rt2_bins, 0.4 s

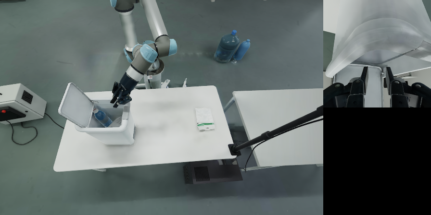R 627 125 358, 69 -35 -63, 49 87 6, 30. Camera 851 481 959, -44 -19 -88, -41 91 1

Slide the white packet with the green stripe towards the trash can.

0 118 159 172 126 142 143 130
